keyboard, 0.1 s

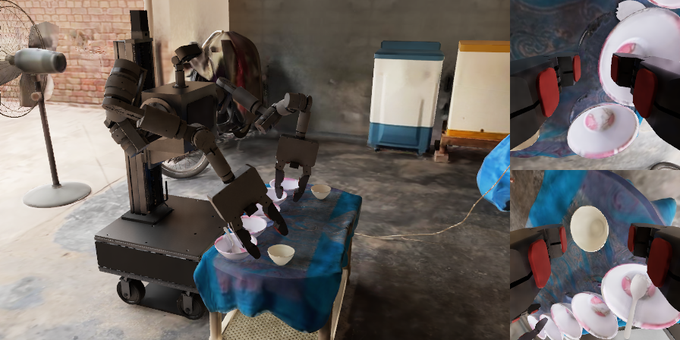R 47 773 1387, 45 88 17, -77 47 -42, 106. L 151 829 1913, -17 99 2, -97 -17 18, 60. Camera 878, 0 34 94, 100 0 0

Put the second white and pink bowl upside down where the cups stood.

L> a2 f3 x18
